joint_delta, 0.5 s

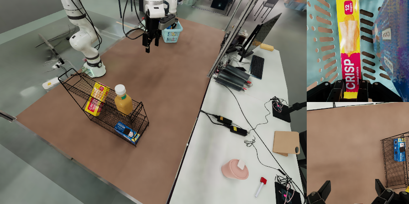R joints 5 -2 -6 -94 -3 97 5, 571 -547 462, 7 -5 -100, -10 -99 4, 89. L joints 2 -15 0 -174 18 164 43, 318 537 74, 8 8 -99, -84 -53 -11, 26. Camera 851 -1140 871, -21 53 -82, 89 46 7

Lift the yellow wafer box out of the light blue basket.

R507500507499505493538500 L479443510503465435524474
